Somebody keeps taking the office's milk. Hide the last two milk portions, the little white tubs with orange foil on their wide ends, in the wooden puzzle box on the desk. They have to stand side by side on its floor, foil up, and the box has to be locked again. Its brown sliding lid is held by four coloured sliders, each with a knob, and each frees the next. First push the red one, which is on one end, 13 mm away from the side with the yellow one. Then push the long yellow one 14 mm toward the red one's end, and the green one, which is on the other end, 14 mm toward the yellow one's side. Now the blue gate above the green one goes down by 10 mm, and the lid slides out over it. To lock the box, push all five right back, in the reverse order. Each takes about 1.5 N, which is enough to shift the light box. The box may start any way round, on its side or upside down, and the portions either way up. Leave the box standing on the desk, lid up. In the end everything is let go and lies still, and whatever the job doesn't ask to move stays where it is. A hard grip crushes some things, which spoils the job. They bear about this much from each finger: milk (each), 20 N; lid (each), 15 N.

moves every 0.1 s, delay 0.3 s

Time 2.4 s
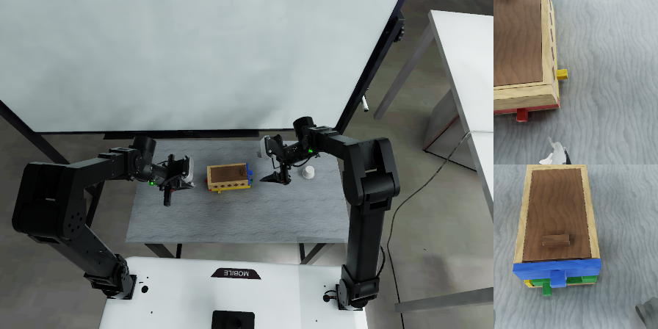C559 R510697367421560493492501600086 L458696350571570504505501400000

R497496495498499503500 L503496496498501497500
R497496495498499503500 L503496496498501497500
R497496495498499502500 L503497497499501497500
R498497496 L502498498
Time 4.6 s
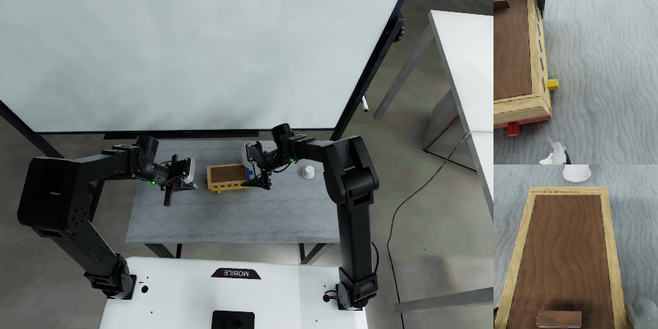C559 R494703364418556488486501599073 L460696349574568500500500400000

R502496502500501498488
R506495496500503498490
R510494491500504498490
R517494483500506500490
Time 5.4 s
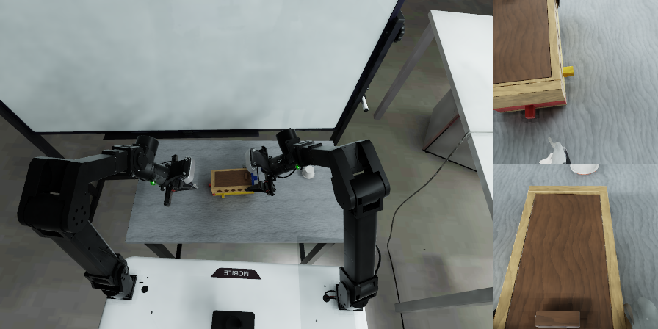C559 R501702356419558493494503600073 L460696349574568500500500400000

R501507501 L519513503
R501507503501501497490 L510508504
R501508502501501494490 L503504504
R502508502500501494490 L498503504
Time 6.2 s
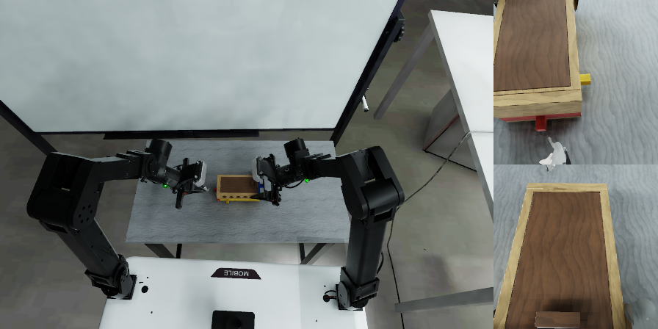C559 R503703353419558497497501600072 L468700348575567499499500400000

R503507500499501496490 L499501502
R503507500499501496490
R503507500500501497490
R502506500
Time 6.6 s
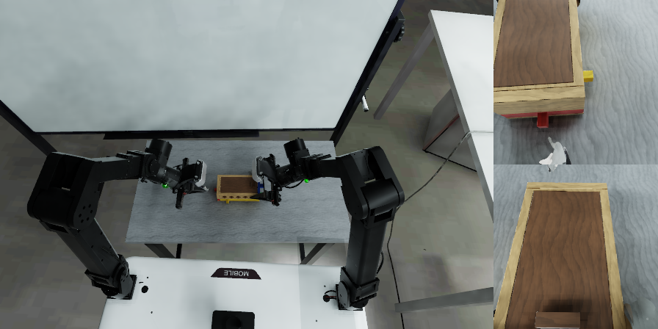C559 R503703353419559497497501600072 L468700349574568500500500400000

R502506500
R502506501
R502505500
R502505500
R502506500
R502506500
R502505500
R502505501
R502505501
R502506500 L503504500
R502506500 L507507500
R502505501 L513514500499499500500
R502505501 L518518500
R502505500 L516515501
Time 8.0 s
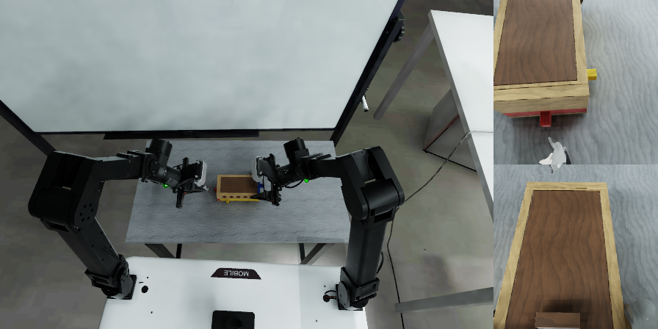C559 R503703353419559498498501600072 L468701350573568500500501400000

R502505500 L512510502
R502506500 L506505505
R502506500 L502502508
R502505501 L500500513
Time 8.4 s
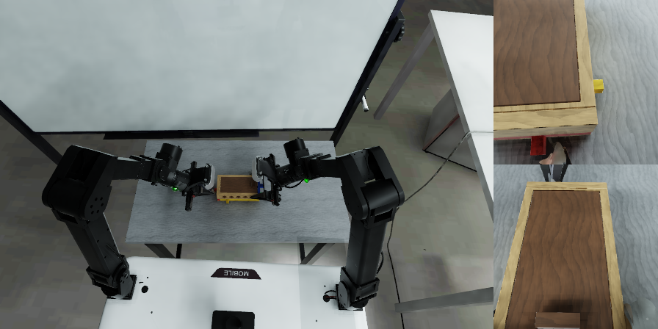C559 R503703353419559498498501600072 L474707350573568500501500400000

R502505501 L500500515
R502505500 L500500515
R502505500 L500500513
R502505500 L500500509
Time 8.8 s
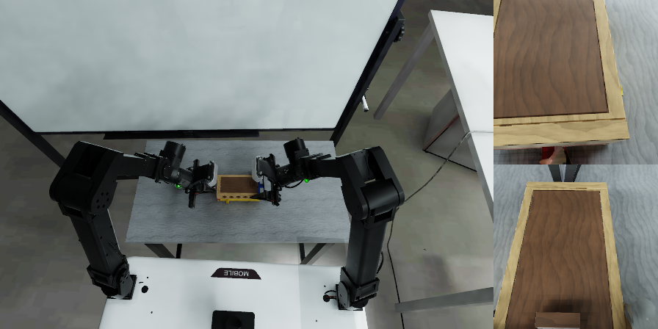C559 R503703353419559498498501600072 L475708354573568500501499400000

R502505499 L499499508503499501500
R502505498 L496497501504499501500
R502505499 L493496494504499501500
R502505499 L492494486503495500500
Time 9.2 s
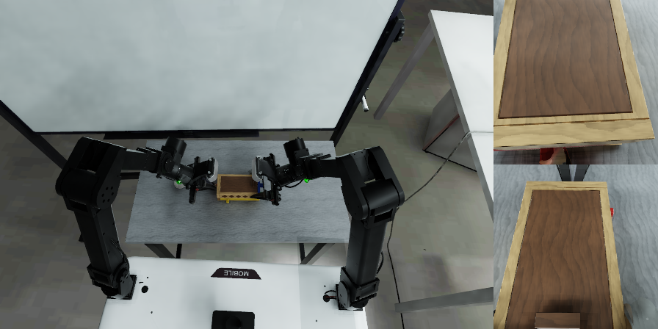C559 R503703354420559499498500600072 L475708355574568497500496400000

R502504499 L494493481501492499500
R502504499 L498492482501483499500
R502505499 L500492483502475499500
R502505499 L503492484502469498500
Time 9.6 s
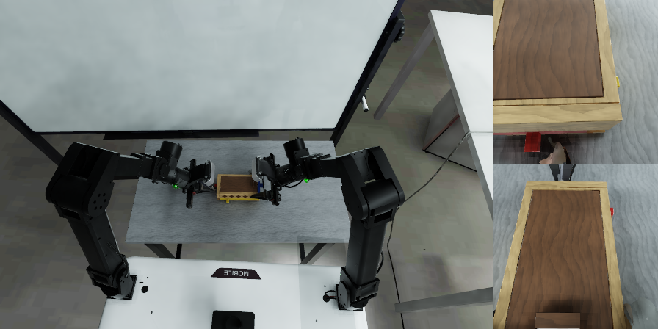C559 R503703354420559499498500600072 L472707350573568504506499400000

R502504499 L503491486502465497500
R502504499 L509491491502463496500
R502504499 L513492495503462496500
R502504499 L522494502503462496500
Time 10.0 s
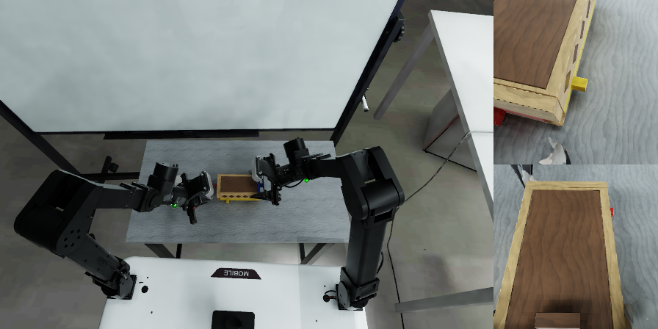C559 R503703354420559498498500600072 L472705341567568529539501408000

R502504499 L528496507503462496500
R502504499 L528497509502465496500
R502504499 L524497509503468496500
R502504499 L513502510502477497500
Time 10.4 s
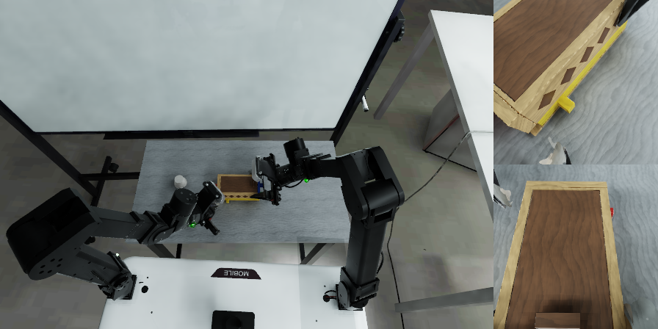C559 R503703354420559498498500600072 L481705338549566557574504432000

R502504499 L505506511501485498500
R502504499 L500509514501492499500
R502504499 L500509514501496500500
R502504499 L496504510
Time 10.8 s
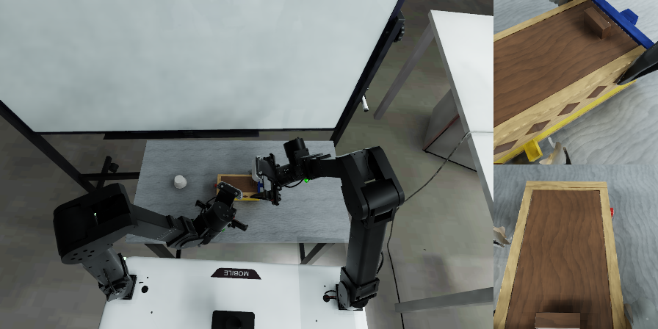C559 R503703354420559498498500600072 L489705341533564570590502456000

R502504499 L495498505
R502504499 L490497503
R502504499 L485497503
R502504499 L483497504
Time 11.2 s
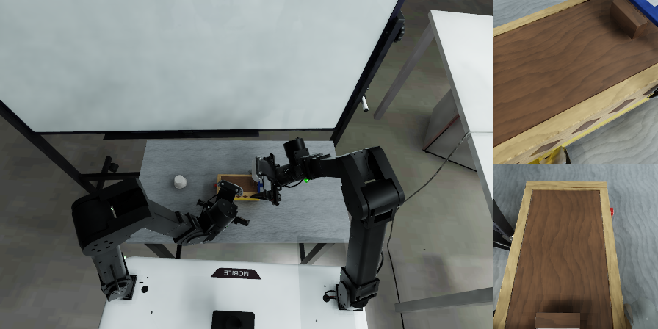C559 R503703354420559499498500600072 L489709344530564570591502459000

R502504499 L481497504502498501500
R502504499 L482497505502498501500
R502504499 L484497505503498501500
R502504499 L486498506503496502500
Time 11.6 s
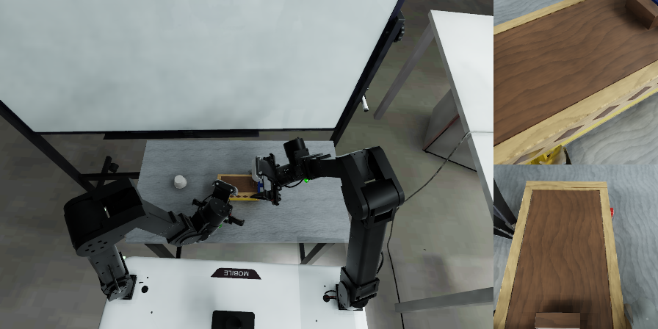C559 R503703354420559499498500600072 L485708344533564569590500457000

R502504499 L487499506503495503500
R502504499 L490496502503494504500
R502504499 L494492497503494503500
R502503499499501502490 L497489493502496503514
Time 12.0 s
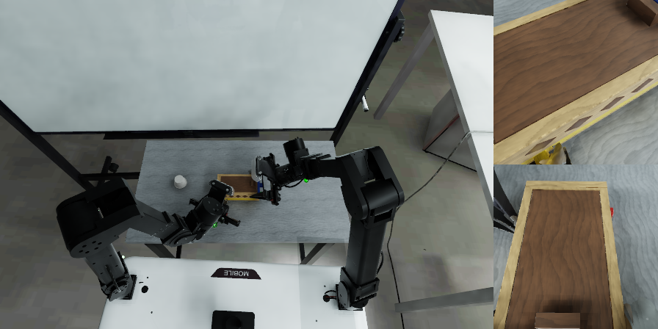C559 R503703354420560499498499600072 L484708344536564568589498454000

R502501499499501505490 L503487490501499502506
R502501498498500504514 L500487492501505501505
R502501498499500501514 L494487497501511501500
R499495499500499503510 L487485501500520502517
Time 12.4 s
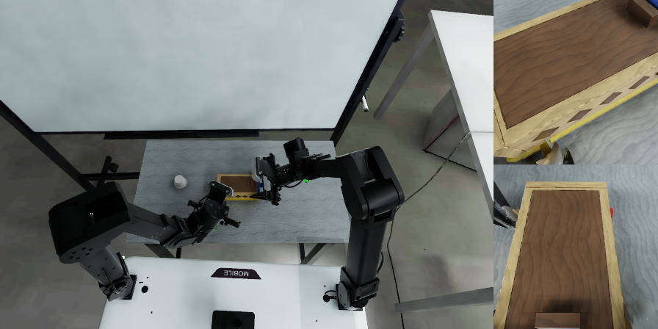C559 R503703354418557499499500600072 L484704341533564570590502456007

R493484503503497508500 L485483501500527502516
R499479504503497509500 L484484502500532502524
R504475504503497509500 L485486502500534502517
R518471503502497505500 L489490504501535501524
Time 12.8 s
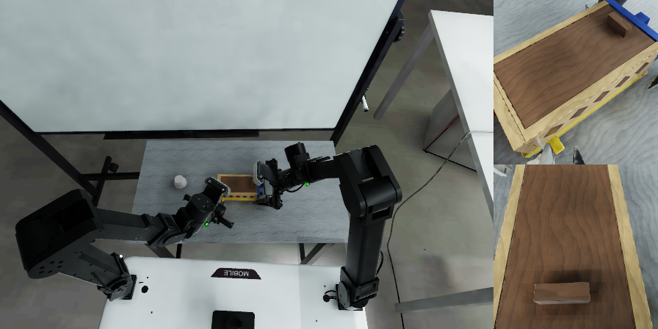C559 R506708352422563499502504600085 L480698342546564561579501439021

R527468502502497503500 L492492507502535499517
R526474502501497499495 L494497510502535497525
R520482502501496495495 L496501512502535496518
R512491501502496497482 L498503512502532495521
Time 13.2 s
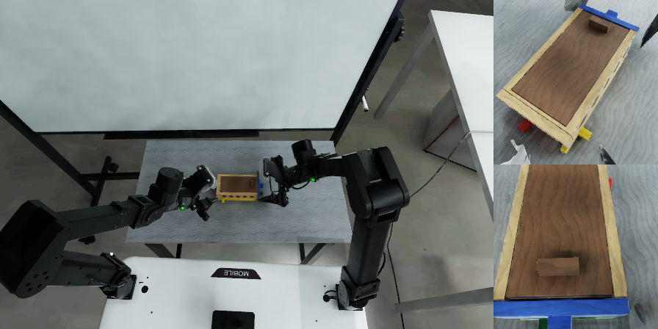C559 R513702354423564499501503600085 L474694346566564538550500413052

R507496501502498501484 L499504511502528494513
R502498502502499504476 L500502505502521495511
R500500502502499505483 L501501500501514496505
R498497503502499505492 L502499497500508497500
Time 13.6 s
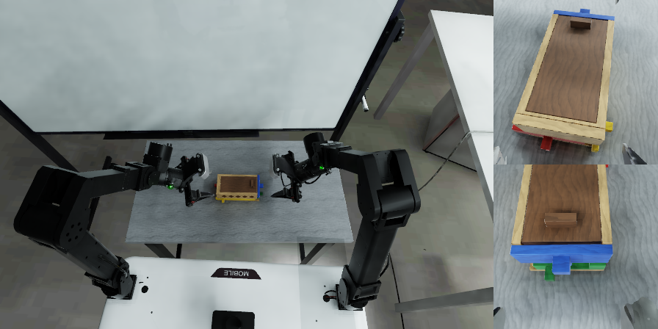C559 R521701354429570497499503600066 L472695354579560510514499401080

R496493504502499505500 L502498496500504498500
R495490504502499505500 L501497497
R495490503502499506500 L502497498
R495491503502499506500 L502497498
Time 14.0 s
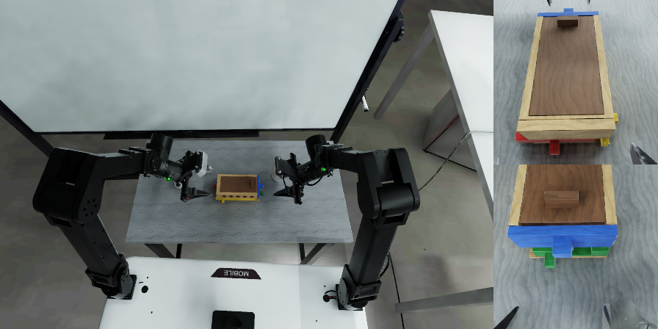C559 R522704353430571497499504600050 L472696354581559502503500400085

R494491503502499506500 L502497498
R495491502501499505500 L501498498
R497493502501500503500 L501499499
R498496500
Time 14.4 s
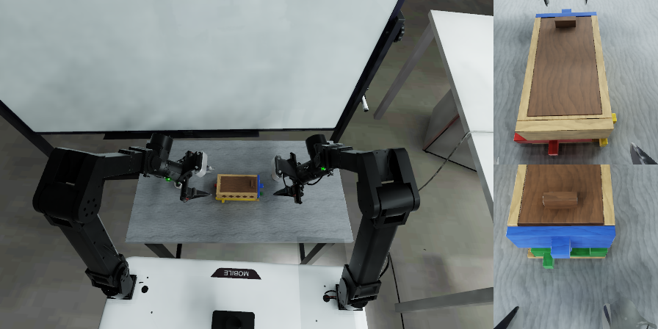C559 R522703354429570497498503600050 L472696354581558501502500400085

R499498500
hold
hold
hold
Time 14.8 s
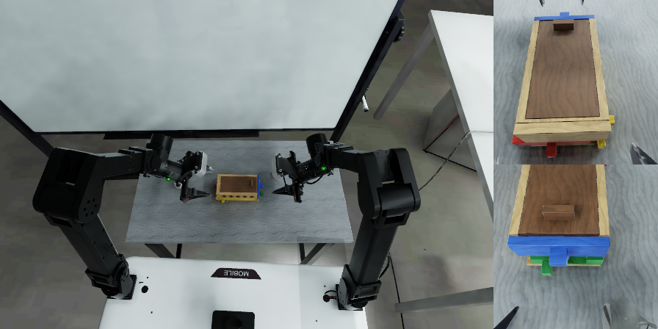C559 R521702354427568497498502600050 L472696354582558501502500400085

R500499500500500500460 L506504501
R500500500500500500460 L513508502500501499500
R500500500500500500464 L521515503
R500500500500500500483 L525518503
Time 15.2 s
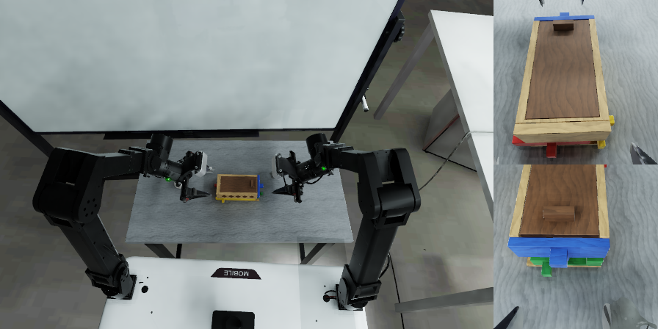C559 R521701354427568497498501600035 L473696354582557501501500400085

R496503500 L523516503
R492507501 L517515503
R485514501 L508510504500498502475
R480521500499501500500 L502506503500498502475
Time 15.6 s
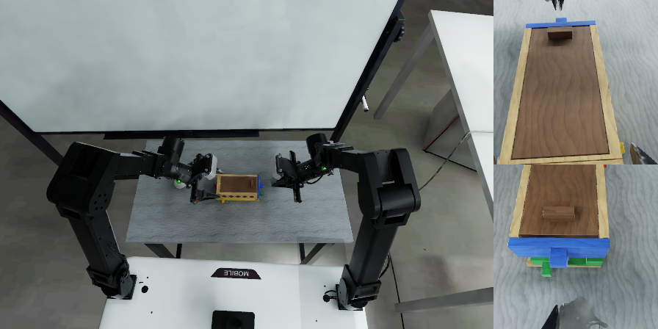C559 R521701354427568498498501600000 L480700354583556499499500400085

R482519500 L499505503500499505486
R487513501 L498507503500499508489
R495508498 L498507502500499507489
R499506493 L497508501500498506489
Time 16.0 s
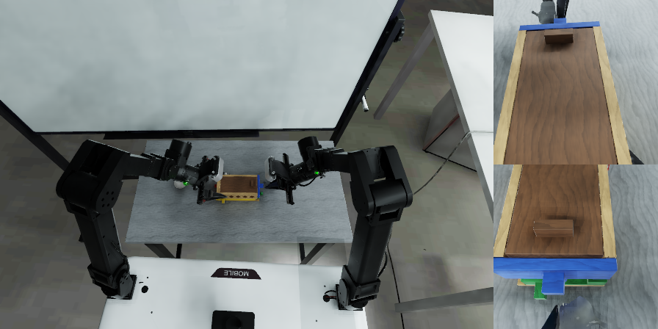C559 R514707354426567497498502600000 L484702354583556499499499400072

R501504487 L496508501500498505490
R500502485 L496508501500498505490
R500502485 L496507501500498505490
R499502486 L496507501500497504490
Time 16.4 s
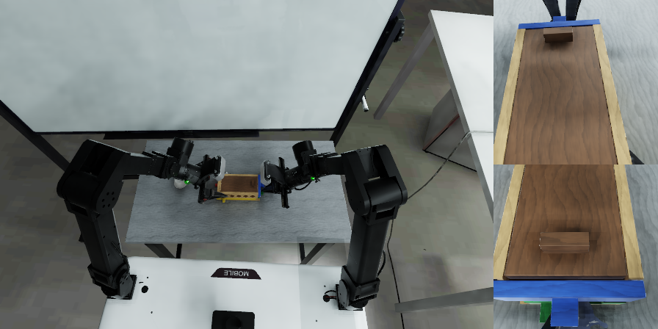C559 R513708352426567498499502600000 L484702354581558499498500400072

R499502491 L496507501500498504490
R499502494 L497506502499498503490
R504501499 L496506502499498503490
R509499504 L497506501500498503490
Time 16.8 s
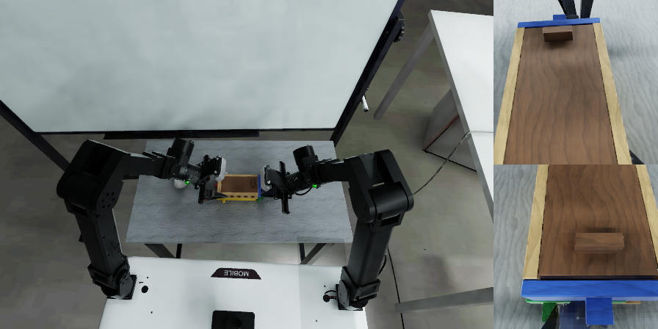C559 R513708349426567500499500600000 L485703354581559499498500400072

R512491508 L497505501500498503490
R514485511 L497505502500498503490
R510477509 L497505502500498503490
R505470506 L497505502500498503490
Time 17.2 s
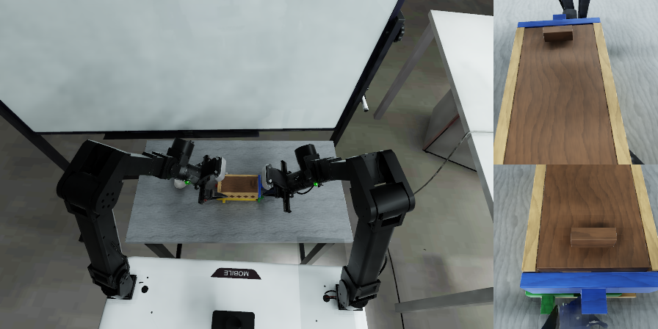C559 R515706350426568499500501600000 L485703354581559499499500400072

R493477502 L497505502500498503490
R484488499 L496505502500498503490
R483501498 L496505502500498503490
R487507501 L497505501500498503490
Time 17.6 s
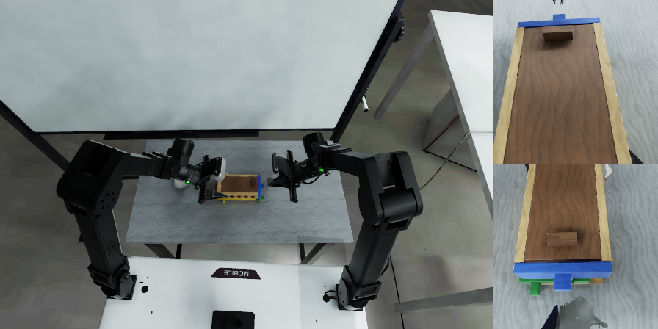C559 R518698354426568499499501600000 L485703354581559499499500400072

R494514503 L497505501500499503490
R499520502 L497505502499499503490
R501519501 L497505501
R501515502 L497505501
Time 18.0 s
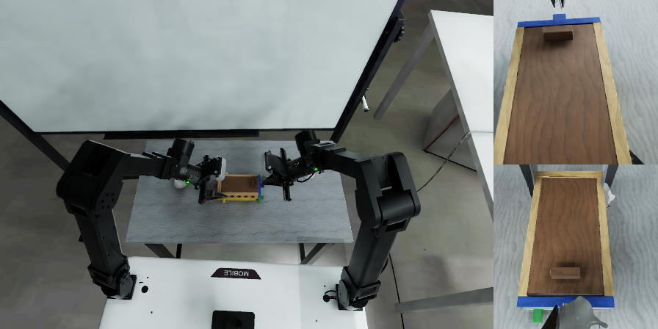C559 R512697353425567498498501600000 L485703354581559499499500400072

R501511502 L497505501
R502508501 L497505501
R503501500500501498514 L497505501
R503495501500501497508 L498505501
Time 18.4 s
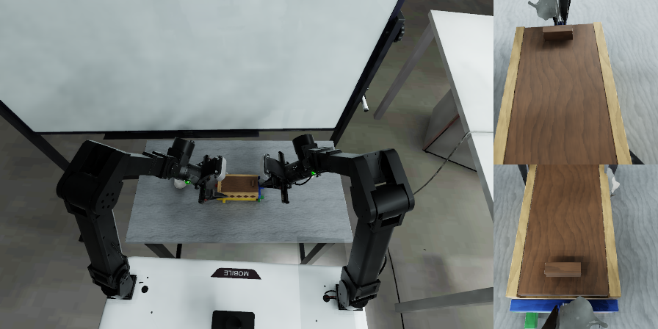C559 R511701354425566498498502600000 L485702354580560499499500400072

R503489501500501497516 L498505500
R501483501501501498511 L498505500
R498486501500500498522 L497505501
R496490500500500498516 L497505501
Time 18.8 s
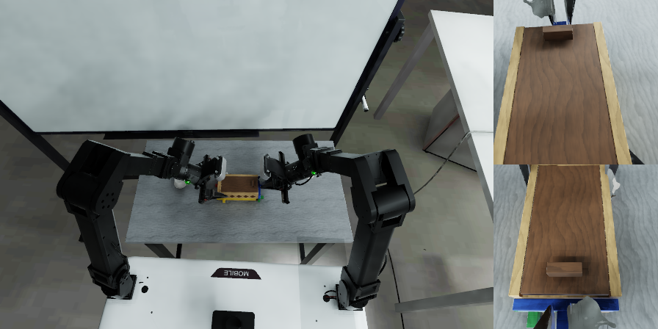C559 R512700353425567498499502600010 L485703354580560499499500400072

R496494500500500498517 L498505500
R496495500500501498510 L498505500
R498498501500501498505 L497505501
L497505501
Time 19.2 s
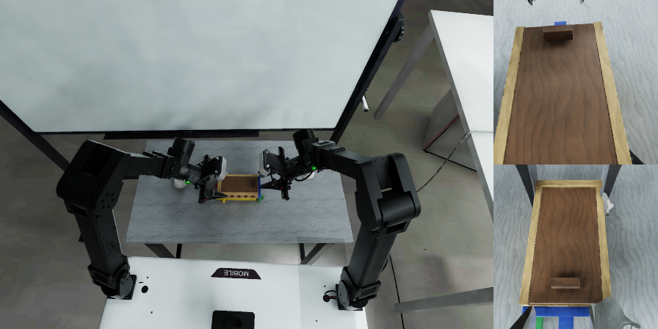C559 R510694353425567498498502600038 L485703354580560499499500400072

R501501502 L498505500
R501501502 L498505500
R501502502 L497505501
R501501501 L497505501
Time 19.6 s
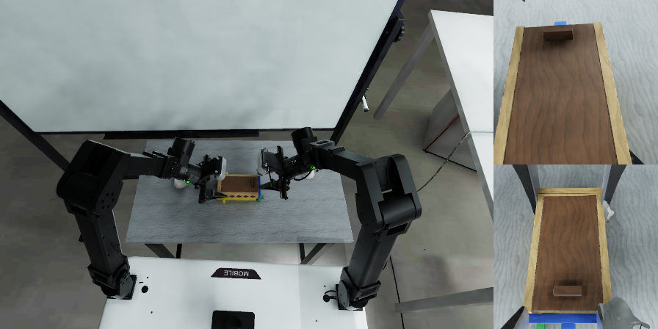C559 R509693353425567498499502600043 L485703354580560499499500400072

L498505500
L498505500
L497505501
L497505501
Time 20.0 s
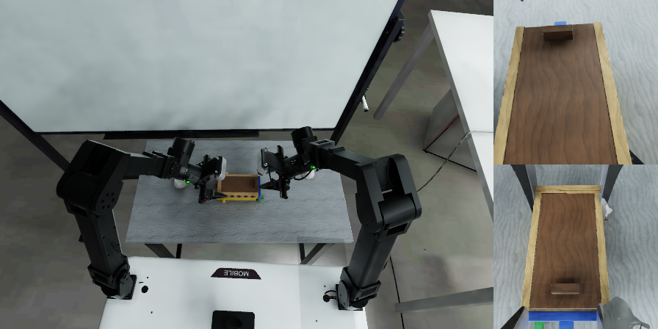C559 R510693354426568498499502600043 L485703354580560499499500400072

L498505500
L498505500
L497505501
R494506500 L497505501500499502505
R488510500500499500500 L498505500
R486512501500499500495 L498505501
R488512501500500500495 L497505501
R493506502501501500490 L497504501
R497503501500501500490 L498505501
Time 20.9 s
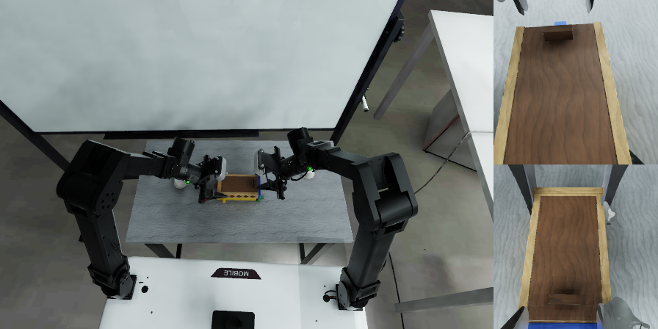C559 R506696353427568497498502600041 L485703354580560499499500400072

R500502501500500500490 L498505501
R501502500500500500490 L498505501
R501502500500500500490 L497505501
R501501500500500500491 L497505501
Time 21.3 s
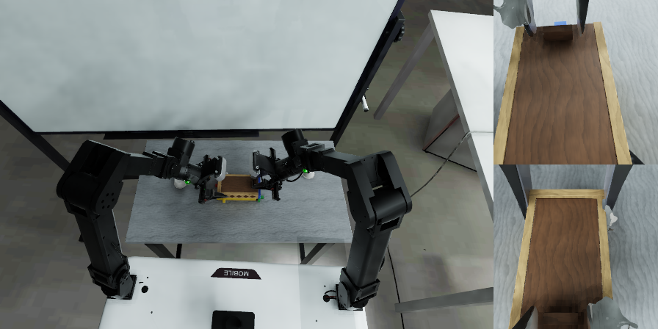C559 R504697354427568498498501600027 L485703354580560499499500400072

R507501501500500500493 L498505500
R513501501500500500495 L498505500
R526501501500500500495 L497505500
R537501501500500500505 L497505500
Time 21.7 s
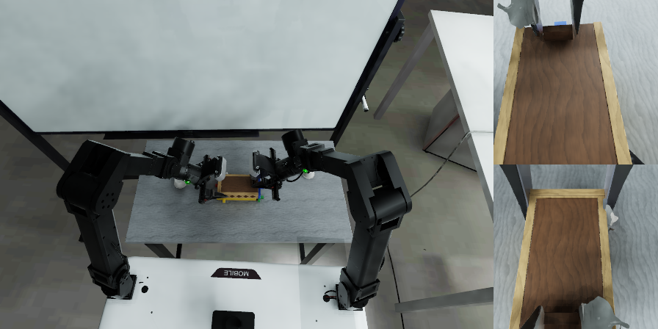C559 R505697354427568498498501600022 L485703354580560499499500400072

R543501501 L497504500
R544501501 L497505500
R543501501 L497505500
R543501501 L497505500
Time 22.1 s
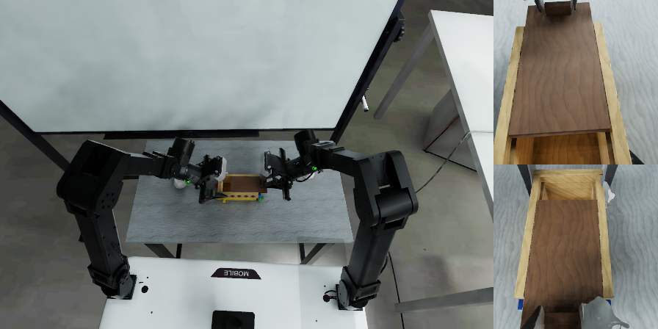C559 R516697354425567497498502600022 L485703354580560499499500400072

R533500501 L497505500
R523500501 L497505500
R511500501 L497505500
R505500500 L497505500
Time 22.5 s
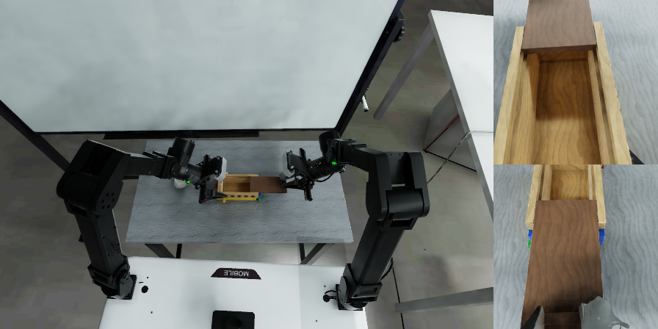C559 R529697354426567497499502600022 L485703354580560499499500400072

R504500501501500499522 L497504499
R504500501501500499522 L497504500
R503500500500500499513 L497503500500499499514
L497502500500499496514
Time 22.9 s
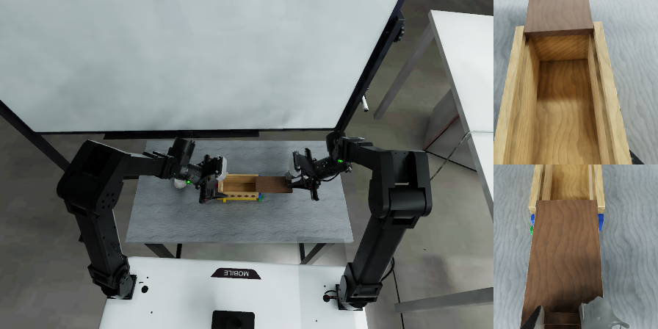C559 R533697354426567498498501600030 L485703354580560500499500400072

R502493499 L503492498500502491509
R504487499 L506491496500504492500
R502481498501501502500 L500486496500504493500
R500479496501503503500 L494482496501504494500
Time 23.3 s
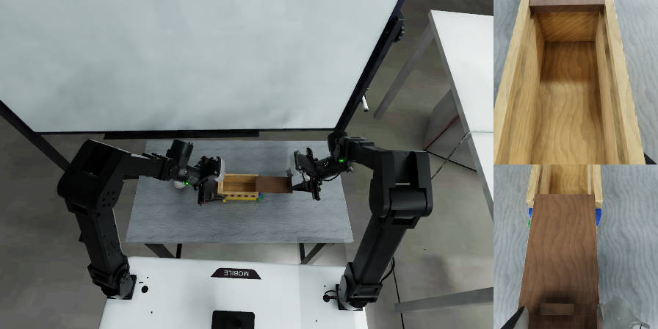C559 R534697354426568498498501600043 L482706356579562503504500400085

R488479490503507509500 L483475496500503495500
R477480485504511514500 L476468496499502496500
R470480486505511517506 L478470498497499502500
R470479489506510518506 L482475500495497507500
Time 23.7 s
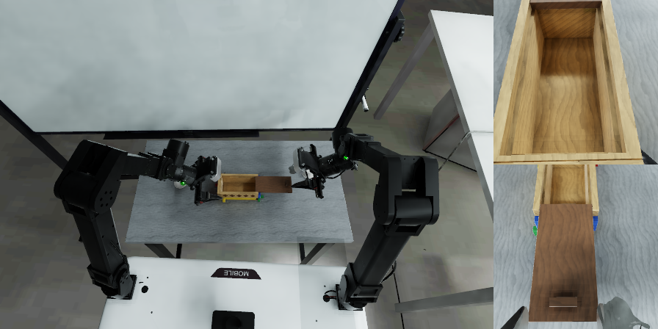C559 R534691353425567501501499600043 L478705355578562502504499400085

R476482492504507516505 L481481501492493514495
R482484496502504514500 L479483503490490518495
R480483492501501516500 L477484504490487521490
R475481487501500519500 L477485504491487522491
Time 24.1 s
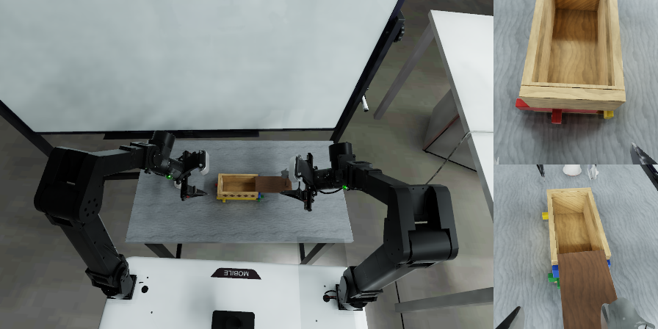C559 R524685346415550516515494599049 L465699356565576503512493401083

R477481488501498517500 L478485504492487523490
R482482493502498514500 L478486504493487523493
R481483491500496514506 L480489503493487521492
R478483487499493516506 L482490502494488519494
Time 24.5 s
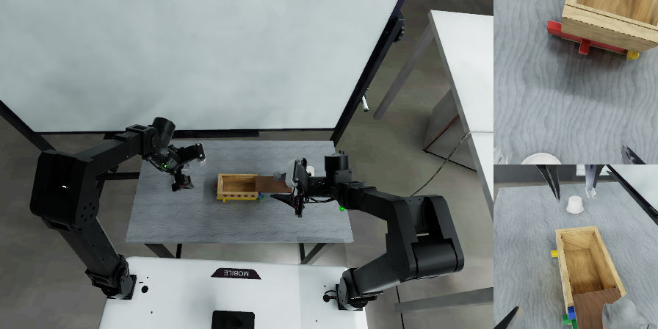C559 R516680342407533518517496598050 L452696359530595503533493406070

R474480483499489517507 L491491502497492511500
R472477481499487518500 L499493501498495505500
R478480484499489515500 L507495501499497498500
R486484489500493511500 L511496500500499495500
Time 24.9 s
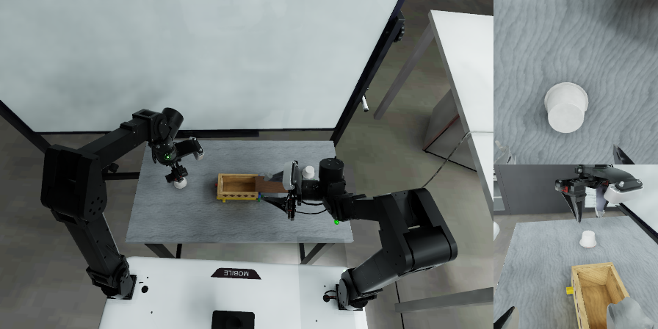C559 R508675338402516510510500599057 L441694361497600500548501412062

R494490495500497505500 L513496500500500493500
R498494498 L513496501500501493500
R499497499 L513496501500501492500
L514496501501501492500
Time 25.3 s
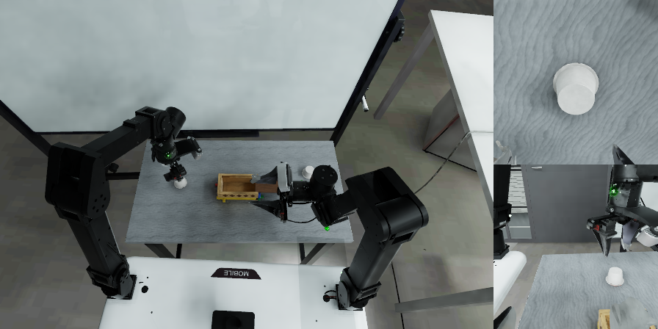C559 R501670334400502499499501600059 L439693361492600499550503413062

L512497501500500493500
L508497501501500496500
L504498501
L502499500
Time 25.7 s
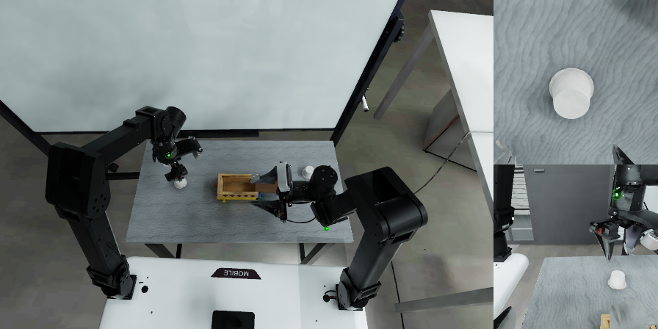C559 R501670334400502499499501600059 L442693361496600498550500413062

hold
hold
hold
hold
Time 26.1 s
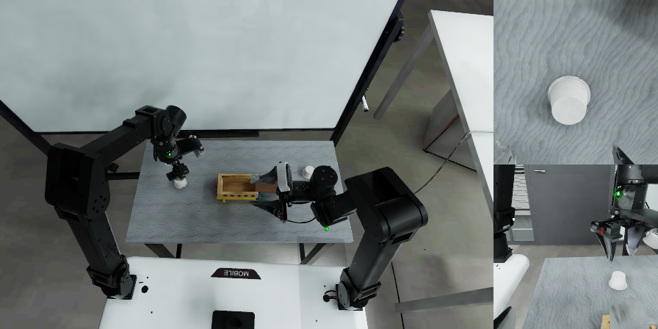C559 R501670333400502499499501600059 L443692361498600499550500413062

L501507500500500500495
L502514500500500500495
L503525501500500500491
L503534501499500500491
L502530501500500500491
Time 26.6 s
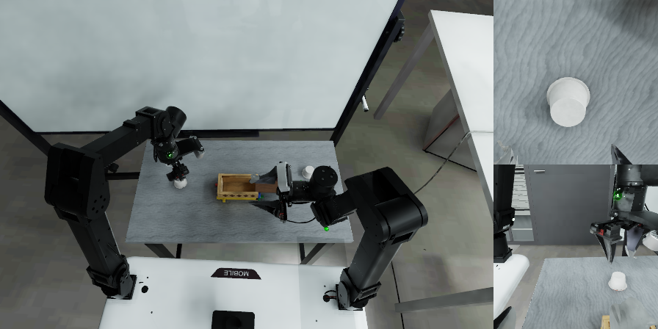C559 R501670333400502499499501600059 L443694361498600499550500413058

L501522502501500500493
L501512502501500500491
L501506501500500500491
L500502500499500500491
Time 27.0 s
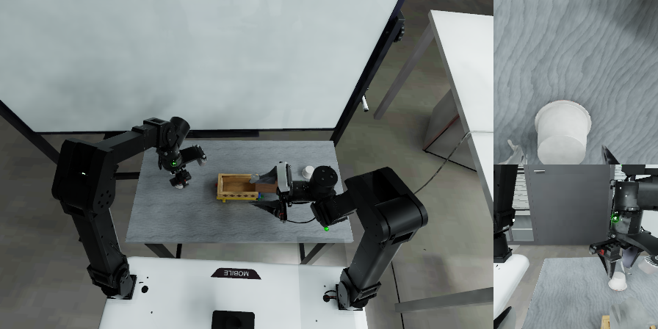C559 R501670333400502499499501600059 L444705361498600499549500413046

L500502500499500500491
L500502500499500500491
L499502500499500500491
L499501500499500500492
